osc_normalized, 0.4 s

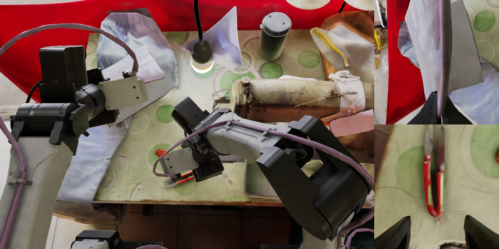R 222 36 51, -7 22 -97, 92 39 2, 48. L 321 215 279, 64 -3 -77, -75 -23 -62, 2. Camera -2 3 859, 39 7 -92, 3 -100 -6

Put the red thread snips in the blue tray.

[0.000, 0.001, -0.001, -0.004, 0.000, 0.003, -0.06, 0.000, 0.000, 0.000, 0.000, 0.000, 0.000, 1.00]
